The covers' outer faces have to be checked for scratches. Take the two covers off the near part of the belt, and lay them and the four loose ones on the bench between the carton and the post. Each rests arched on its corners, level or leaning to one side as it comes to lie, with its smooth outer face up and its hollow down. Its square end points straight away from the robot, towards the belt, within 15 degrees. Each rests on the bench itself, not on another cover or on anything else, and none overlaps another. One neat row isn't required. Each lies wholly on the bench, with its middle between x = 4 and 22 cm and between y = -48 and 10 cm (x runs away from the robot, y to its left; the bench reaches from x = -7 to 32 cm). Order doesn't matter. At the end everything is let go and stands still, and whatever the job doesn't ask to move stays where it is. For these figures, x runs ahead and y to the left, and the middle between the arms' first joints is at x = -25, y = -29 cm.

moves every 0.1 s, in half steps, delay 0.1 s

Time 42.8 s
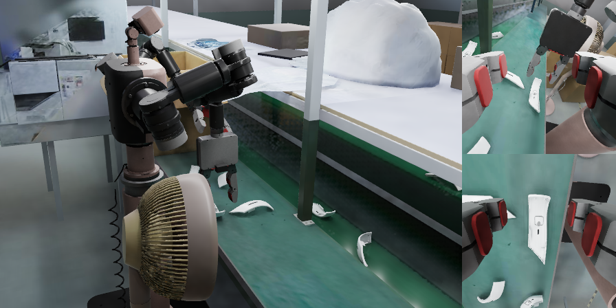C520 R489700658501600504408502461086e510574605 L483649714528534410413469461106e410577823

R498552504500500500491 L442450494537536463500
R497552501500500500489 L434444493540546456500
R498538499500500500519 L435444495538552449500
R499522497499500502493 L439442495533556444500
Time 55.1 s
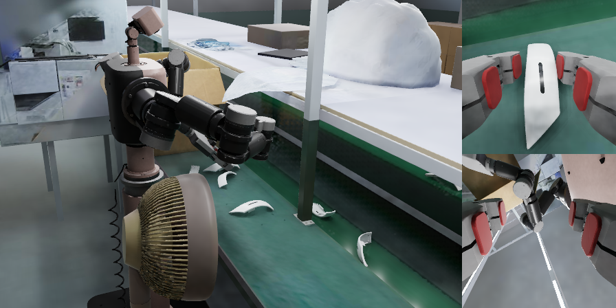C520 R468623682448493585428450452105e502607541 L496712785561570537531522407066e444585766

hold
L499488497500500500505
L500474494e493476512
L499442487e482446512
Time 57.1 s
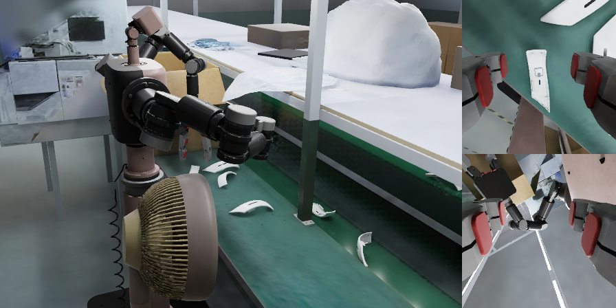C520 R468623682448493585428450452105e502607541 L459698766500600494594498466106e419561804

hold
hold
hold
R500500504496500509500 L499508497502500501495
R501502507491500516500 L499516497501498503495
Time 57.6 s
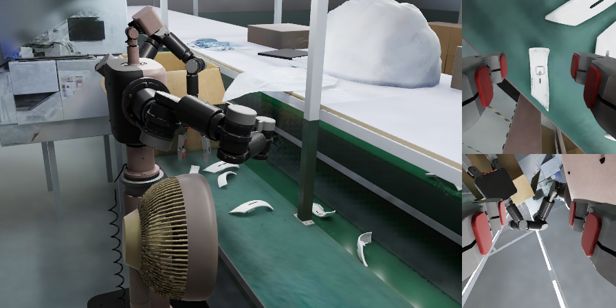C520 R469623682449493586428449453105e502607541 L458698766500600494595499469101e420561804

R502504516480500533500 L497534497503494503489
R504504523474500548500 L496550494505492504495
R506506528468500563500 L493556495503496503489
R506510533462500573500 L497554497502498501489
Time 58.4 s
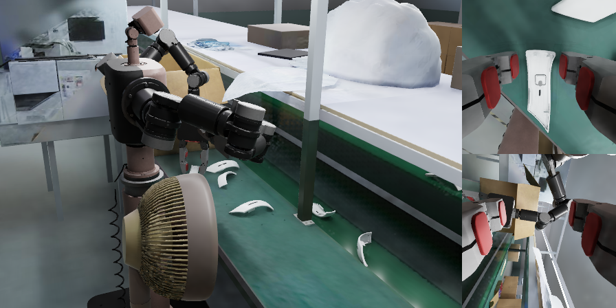C520 R472626692455491589501400491105e507607548 L458713765497600496597502474059e428568799

R516510519464496578500 L500502500500500500489
R517510518464496578500 L500504500500500500489
R521510513464494578500 L498508499500500500489
R522510509467494577500 L498510499500500500489
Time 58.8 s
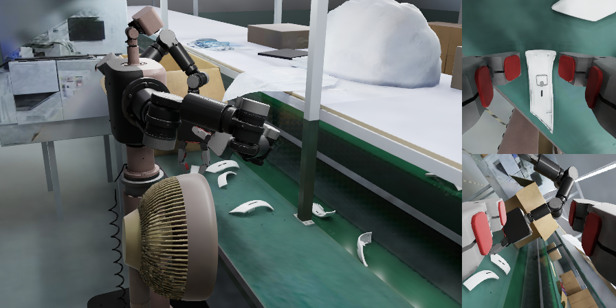C520 R476628696458491590557420519105e510605553 L457714765497600496597501474033e429568799

R524512505466494579500 L500508500500500500491
R524512503466494579500 L500504500500500500492
R528510500467494577500 L500502500500500500494
R529510499466492579500
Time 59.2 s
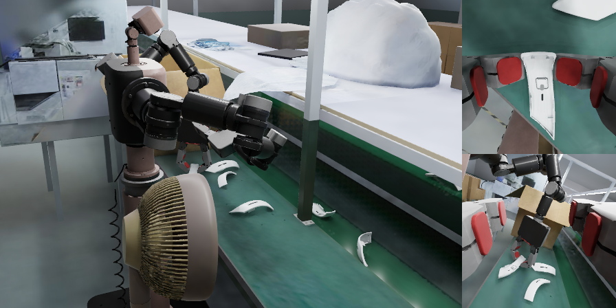C520 R481631697460490591589475537105e512604558 L457715765497600496597501474009e429569799

R529512499466492579500
R529512499467492577500
R524508505471494566500
R517506511475494557500 L500502500
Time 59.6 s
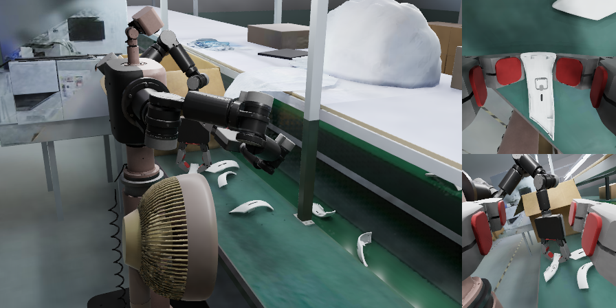C520 R488633697461490591583538540105e514603562 L457715765497600496597501474008e429569799

R503502520487496532500 L500488500
R491498527496498509500 L497474501
R491496516 L501442498494494498500
R498500504 L500416494489488495500
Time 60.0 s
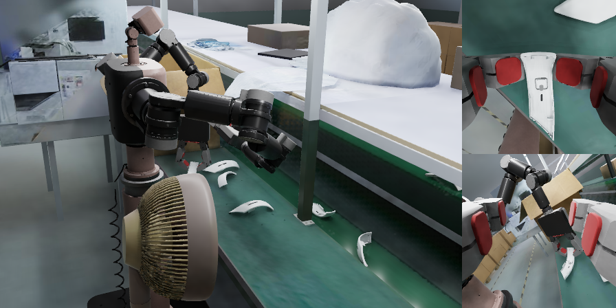C520 R488633701460490591573557538105e516602566 L456711766497600496597502475008e426567801

L505396476476474490500
L507384462463462489500
L511380451454456492500e376520599
L515380446450454495500e383542586
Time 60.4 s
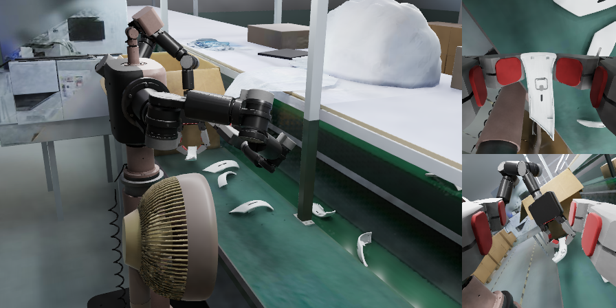C520 R488633701460490591573557538105e516602566 L457689760505597475600494497008e408562814

L523384438447456502500
L530388432447458509500
L536396428448462516500
L540400423449464520500
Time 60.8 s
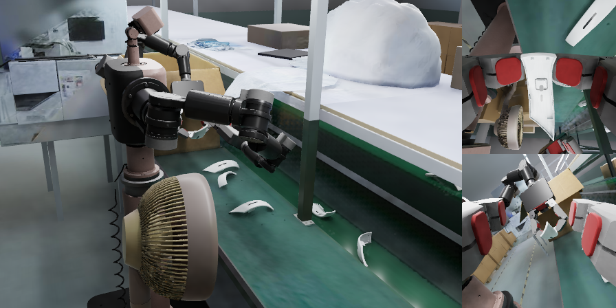C520 R488633701460490591573557538105e516602566 L461665746515581444595504530008e392570827

L544408418451470525500
L547412416450474527500
L543430425459480527500
L538442433466486525500
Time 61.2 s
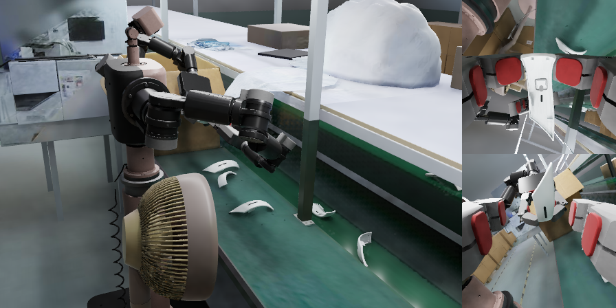C520 R488633701460490591573557538105e516602566 L470647731517561423585531543008e395573827

L525462454475492518500
L515480474485496511500
L507492488494498504500
hold
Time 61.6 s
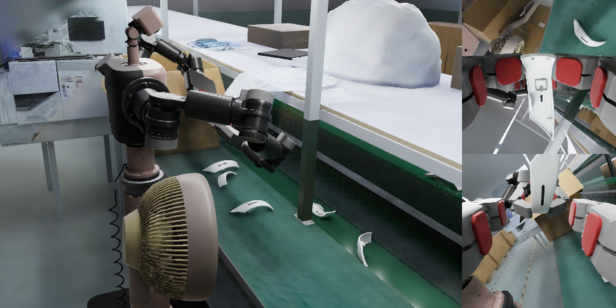C520 R488633701460490591573557538105e516602566 L476638720515548413576550541008e403574825

hold
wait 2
R499498508502500501495
R498498516501498503495
R494498532500496506489
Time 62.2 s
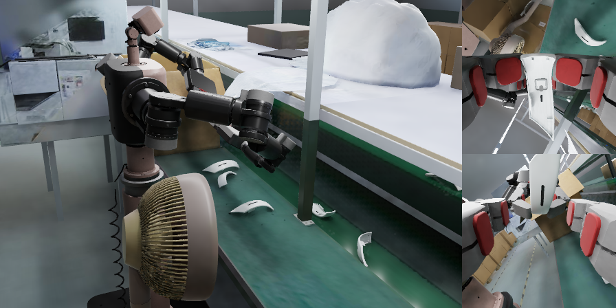C520 R488633702460489591572557538097e516603566 L476638720515547413576551541008e403574825

R491496548501496507489
R483494552502496505496
R478492549501498503489
R482494534500500500524
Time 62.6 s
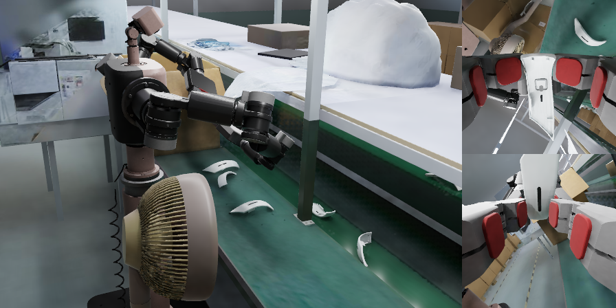C520 R486632712458487590569560540057e518606575 L476638720515547413576551541008e403574825

R487496521
R495498511500500500495
R498498504500498500489
R500500500500500500489
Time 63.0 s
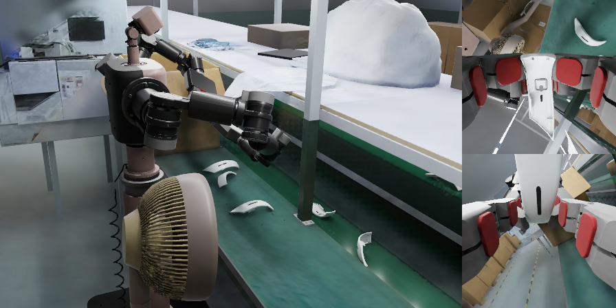C520 R484632716458487590569561540062e518606578 L476638720515547413576550541008e403574825

R499500502500500500489
R496500505500500500489
R497500507500500500489
R497498507500500500489
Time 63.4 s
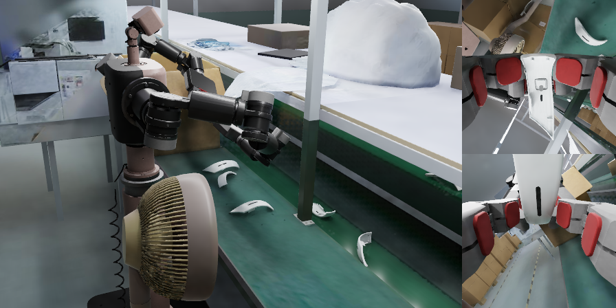C520 R483631716458487590568560541041e518606579 L476638720515547413576550541009e403574825

R497498507500500500489
R497498507500500500495
R495500507500500500489
R497500503500500500491
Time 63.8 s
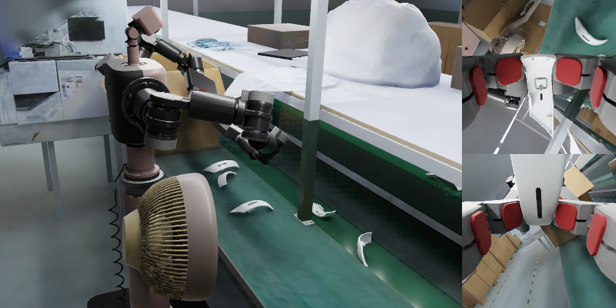C520 R482631718458487590568561541022e518606580 L476637719515547413576550541009e403574825

R500500500500500500492
R500500500501500498495 L499500502500500500540
R500500500501500498495 L499500502500500500540
R500500500500500500493 L498498504500500500540
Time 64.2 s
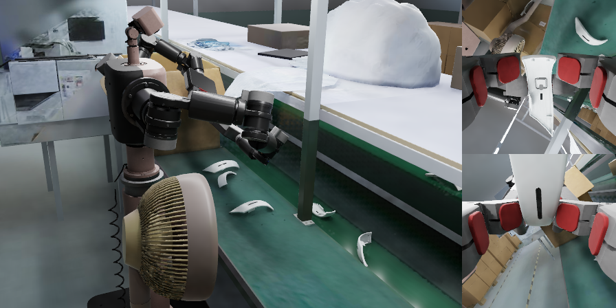C520 R482631718458487590568560541016e518606580 L476637720515547413576550541033e403574825

R500500500500500500495 L498496506500500500540
R500500500500500500495 L498492516500500500540
R500500500500500500495 L496486526500500500520
R506502490501500498505 L498486549503496510500
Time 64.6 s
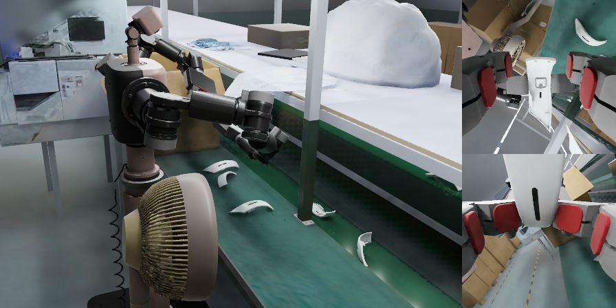C520 R482631718458487590569560541013e518606580 L475636722515547413576551540095e402574825

R512506477 L501486567504492517500
R526526474502510475500 L517530554509474542512
R536544476504520452500 L531574534513460568515
R541556484505524435500 L531594525514454572500
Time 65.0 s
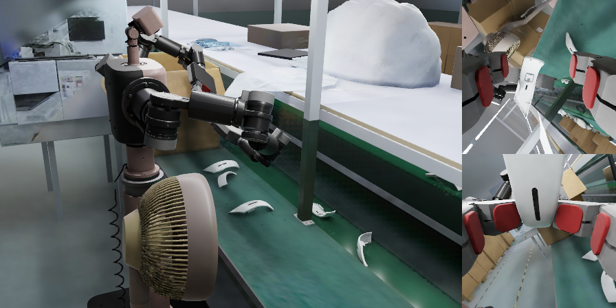C520 R486635714461491592578549538013e517605575 L477639733514554417555566552104e403570823

R541566495504526422500 L531598525515450569500
R539566499500524416500 L526600528514444566500
R537566500495522416500 L522600531514442562500
R535566499491518415500 L512602533510438556500
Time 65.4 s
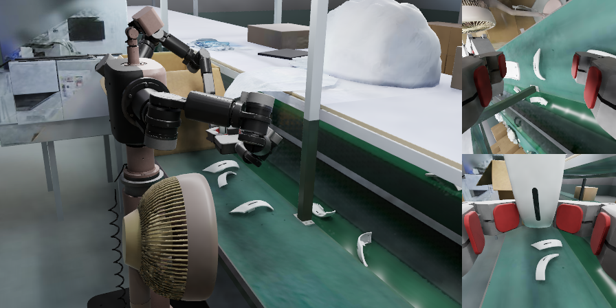C520 R495649713479508597597494522013e515605565 L483660739513569429492572569106e414565814

R532566500489516416500 L510606539509434551500
R532564500484512416500 L504606543507430546500
R531564498479508418500 L502606544506428539500
R531562498473504418500 L495594539502434531500e494516519
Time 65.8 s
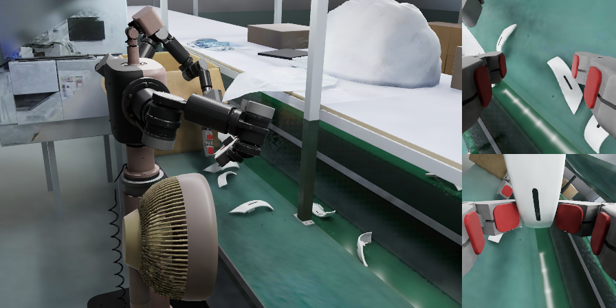C520 R503664713501525597575436516013e514610562 L486683747519579442435555553106e418564809

R529562497468502420500 L493580534499442523500
R523558496462498422500 L494552521498462514500
R521560496457494424500 L495532513498478510500
R519558495451490428500 L500514506498490504500
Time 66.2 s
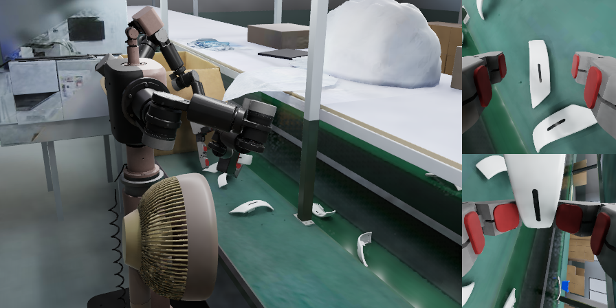C520 R511678711524543587527411537013e516610575 L485697754527583450413543525106e417567813

R518556492445488433500 L499504502
R517554490440486439500e480436660
R516556487434484443500e457436660
R518548488439484454500
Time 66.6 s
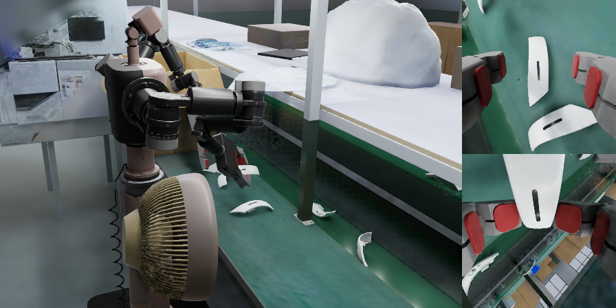C520 R517691708543561567482433572013e515603604 L485698754527583451412542522106e417568814

R511546489447486466500
R509536495470492479500
R500532500488496493500
R500518500
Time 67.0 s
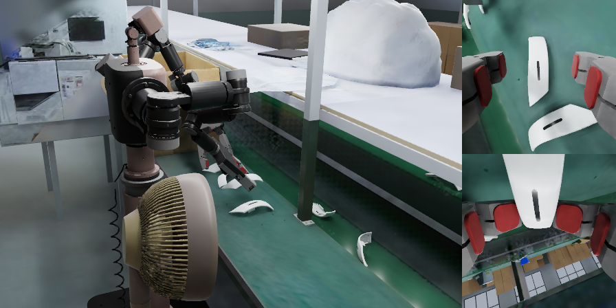C520 R519700707553568551463465586013e506599623 L485698754527583451412542522106e417568814

R498504499
hold
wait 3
R507510505497500501500 L502506494500500500495
R513518510494502504500 L506512491503500499495
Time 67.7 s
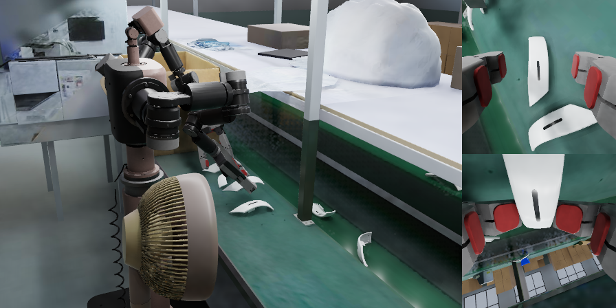C520 R520702706553569549463466587013e506600623 L485699754527583451412542522101e417569814

R524532516489506506500 L510526480503498497489
R531544524485508509500 L515538469502498496489
R525536519490506509500 L514544467501500498489
R517524511493504506500 L513546468500500500489
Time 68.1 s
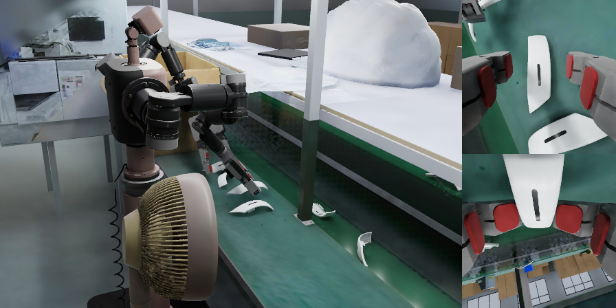C520 R525708710551575542467472590013e505603625 L488705750530583453413544522073e420574815

R507512505497502503540 L509532478499500502510
R501502503500502500540 L503520486499500502493
R500500500500500500540 L502508494500500500489
R500500500500500500525e505514493 L499502497500500500489
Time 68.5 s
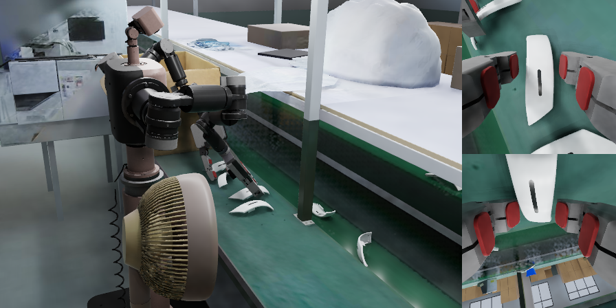C520 R526711711550577539469473591054e504604626 L490711747530583453412543522057e423580814

R500498500500500500513e503514493 L501500498500500500489
L501502498500500500489
R502488496 L500500500500500500489
R500474494 L500500500500500500489
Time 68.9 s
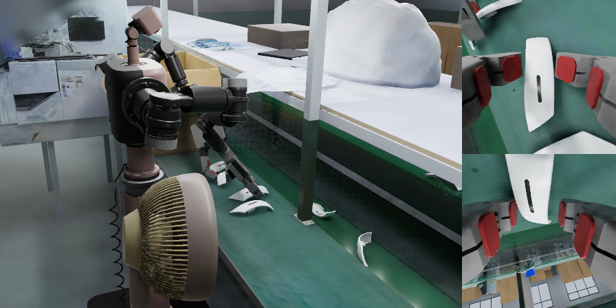C520 R526710712550577540469473591073e504605625 L489711746529583453413543522025e423581814

R499444487 L500502500500500500491
R497420480 L500500500500500500495
R504434437503526510495 L500500500500500500496
R509458398504550521495
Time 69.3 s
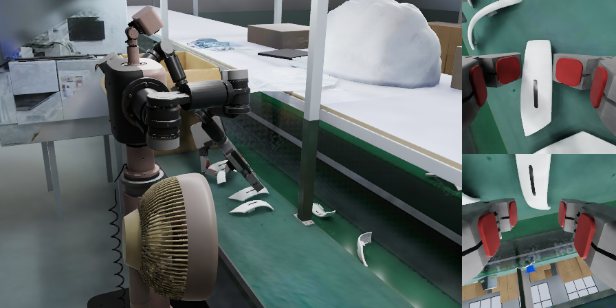C520 R525699706550578538473473592069e507598622 L489711746529583453412543522012e423581814

R514480385504562521500
R519490383505568519500 L500500500500500500505
R521496383508568516500 L500488500
R530498383511570511500 L500474500
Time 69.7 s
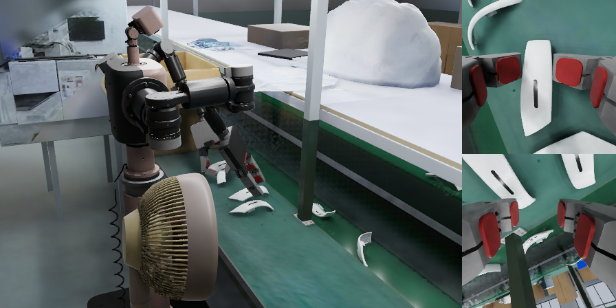C520 R528696681550585517523468592068e510594616 L489711746529583453412543522012e423580814

R541500387512570507500 L503460503511518489500
R551500391515570506500e522494446 L501452507520536482500
R564502394521570502500e523492434 L503468510529556475500
R577502400522570498500 L504490512537570467500e503474477
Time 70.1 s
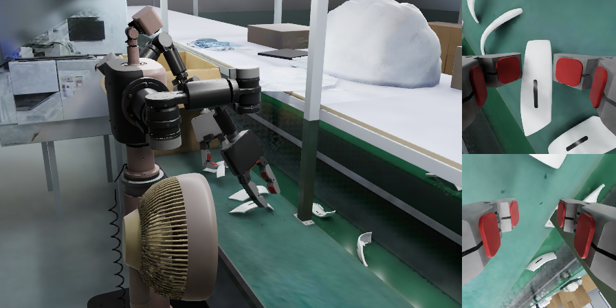C520 R537696657549587499568462563068e514593606 L490702746529585455423548542012e423572811

R588506410524566499500 L502500512539574468500e506484479
R597506416527564496500 L503500510537574472500
R605506422530562495500 L503502510538576475500
R610508430532558496500 L502504512538578475500
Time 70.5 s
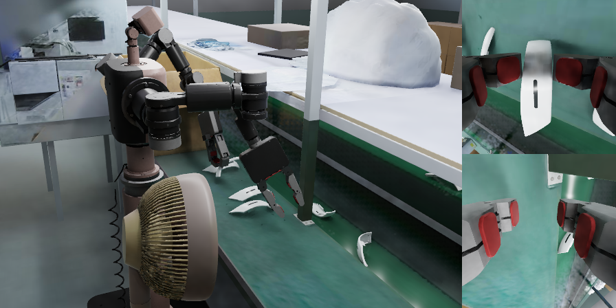C520 R554697641549587493586454521068e518594592 L490703749526590464463543582012e424568806

R613508434532556496500 L503504510537578478500
R616510437532554496500 L503504510536578480500
R618510442533550498500 L504504510535580482500e511496472
R618510444533550498500 L505502509535580484500
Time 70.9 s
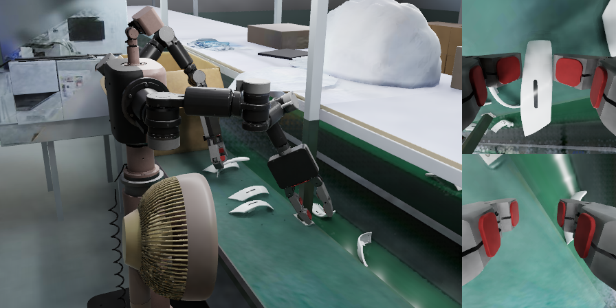C520 R581699627548588495582453468068e518598575 L490703752524594477532515594012e428564797

R601510452529544499500 L508500507535580484500
R586510459524536499500 L504500506536580486500
R558508469517522500500 L503498508536582491500
R532508479508514501500 L506498507535582493500
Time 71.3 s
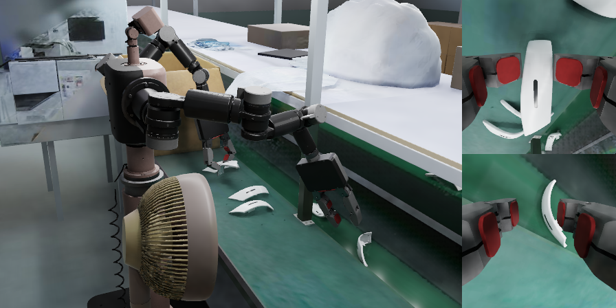C520 R601700620548587500567463436068e517602571 L491704753523597488580488558012e430563790

R512506486502506501500 L509498506535580493500
R501504492 L506496507536582495500
R499502493 L506494507535582499500
R499502493 L507494503536580502500
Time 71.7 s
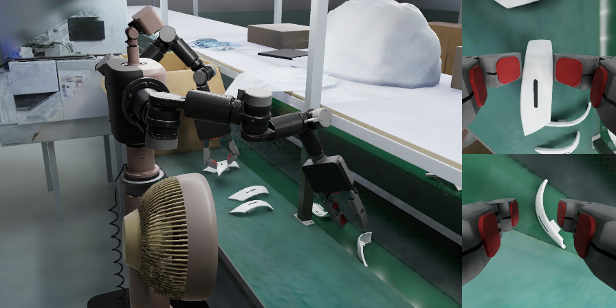C520 R604701618548588500565465432068e517603571 L493703755523597501597477495012e432563783

R499502493 L507494503535580503500
R499502493 L507494503536582506500e512514475
R500502496 L507496503536580508500
L506496500535580510500
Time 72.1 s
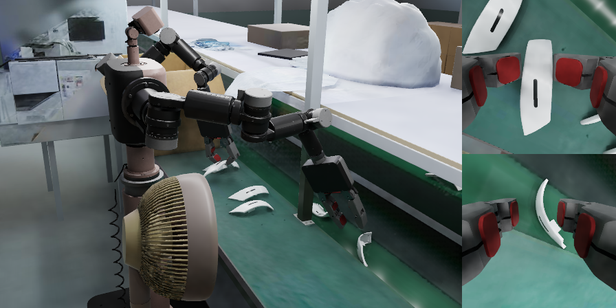C520 R604701618548588500565465433068e517603571 L494701757524596513575490435012e435565776

L506498502532568511500
L506502502528558511500
R500500500500500500539 L504512500517536507500
R500500500500500500539 L503520499507516503500
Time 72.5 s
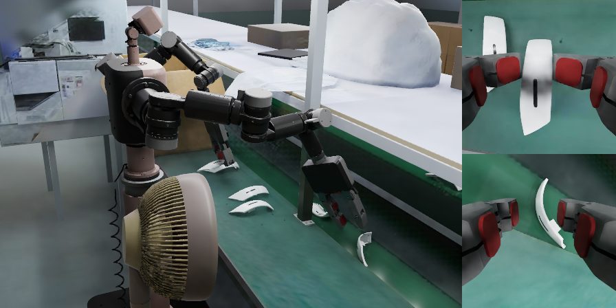C520 R604701618548588500565465433079e517603571 L495702757525594523537512408012e437568770

R501500498500500500514 L500514500504506502500
L498504499
hold
hold
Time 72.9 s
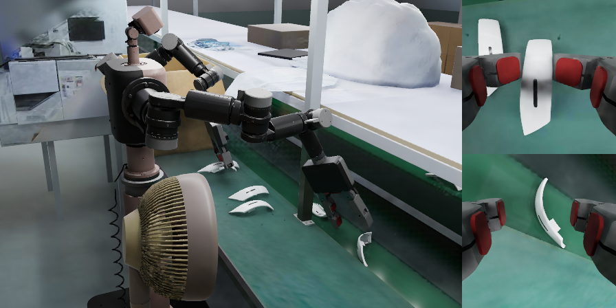C520 R604701618548588500565464433106e517603571 L495704756525594523532515406012e438569768

hold
R502502501500500500460
R502504501500500500460
R505510498502502501484
R509514499503502499479
R513520499501500498505
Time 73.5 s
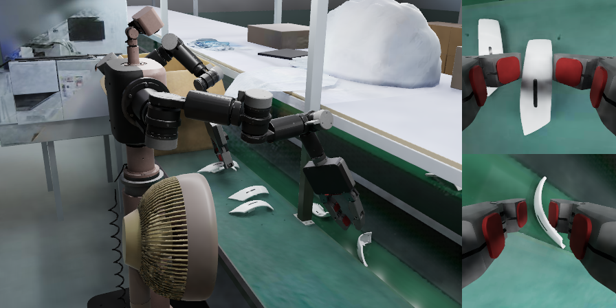C520 R605702617548588500564465432043e517604572 L495704756525594524532515406012e438569768

R516526498
R518530499500502500500
R517534500
R516532502
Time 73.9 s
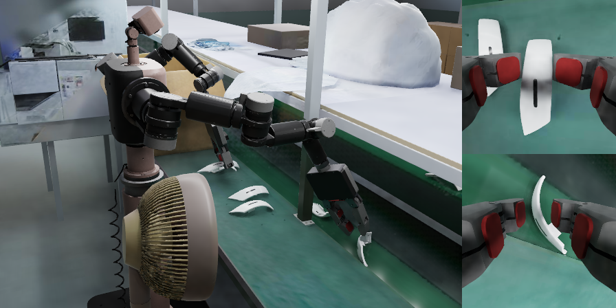C520 R609708617549587500564465431046e517607574 L495704756525594524532515406012e438569768

R514528502
R510522502
R506518500
R506512500
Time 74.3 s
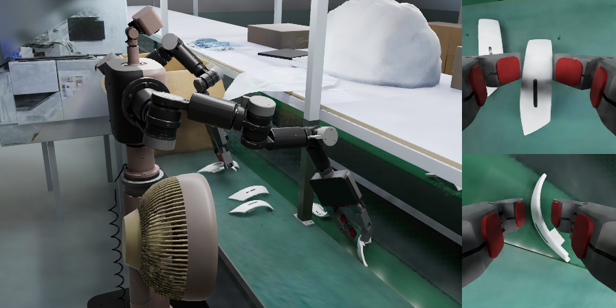C520 R611713617549587500564465431046e517610578 L495704756525594524532515406012e438569768

R504508502
R504506502503500499492
R504508502501500498492
R504508500500500500492
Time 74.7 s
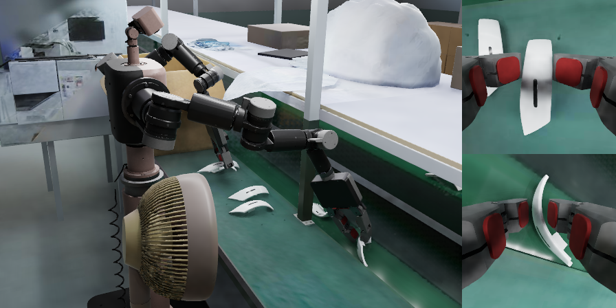C520 R612714617549587501564465431037e517611579 L495704756525594524532515406012e438569768

R504508500500500500491
R504508500500500500491
R503508499500500500495
R501504503500500500495
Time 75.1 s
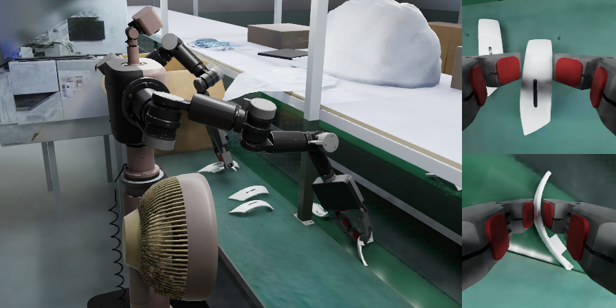C520 R613716617549587501564464432021e517612579 L495704756525594524532515406012e438569768

R499502502499498502491
R499500502497494501500
R499500502498494499500
R497500501496492498500
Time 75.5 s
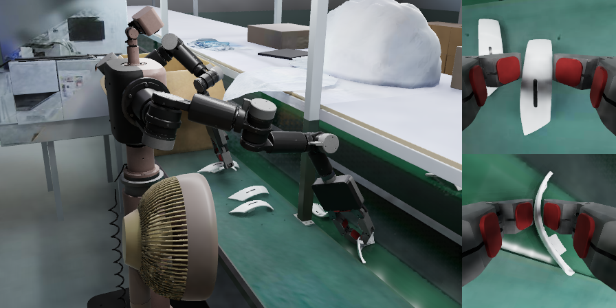C520 R613716617549587501566464434012e517612580 L495704756525594524532515406012e438569768

R497498501496490500500
R497498503494486500500
R496496505494484500500
R496498505489476500500
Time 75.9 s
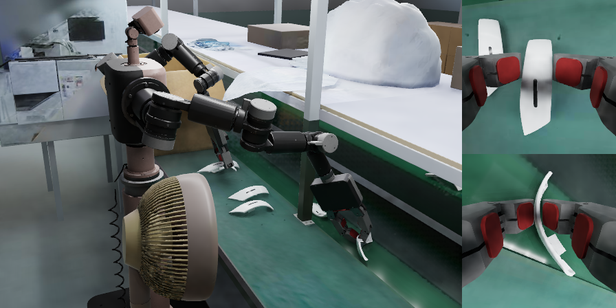C520 R612716618549587502570462440011e517612579 L495704756525594524532515406012e438569768

R496498505486470498500
R493498506481462499500
R493500506479456498500
R493500506476450497500
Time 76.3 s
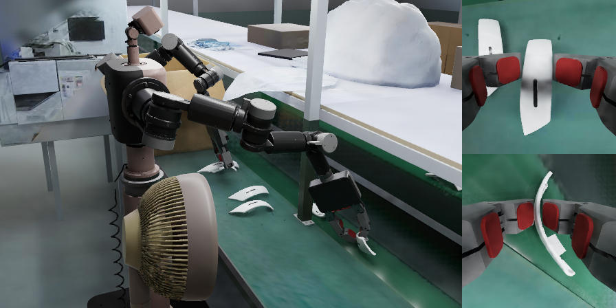C520 R611716620549587504583455467011e517612577 L495704756525594524532515406012e438569768

R493500506471444497500
R493500506471442497500
R494500509471442497500
R495500507467436495500
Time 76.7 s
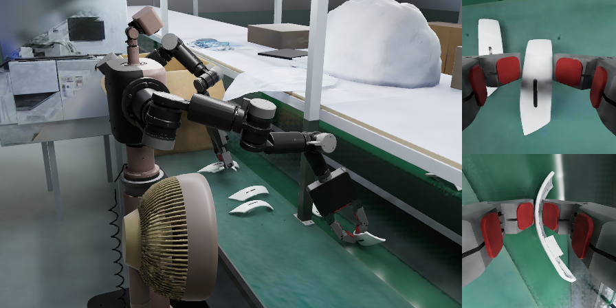C520 R609716621549587506586451514011e517611576 L495704756525594524532515406012e438569768

R495500507465430495500
R494500504467436495500
R495500502470444494500
R497500503476456497500
